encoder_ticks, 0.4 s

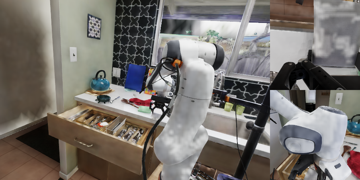R joints -16 -1 -37 -133 3 131 15, 311 -396 24, 0 2 -100, 93 36 1, 72. Camera -108 482 490, 58 -77 -28, -77 -62 11
1870,2042,1631,540,2077,3540,2215,72

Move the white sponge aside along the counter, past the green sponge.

1868,2074,1629,551,2091,3568,2249,33
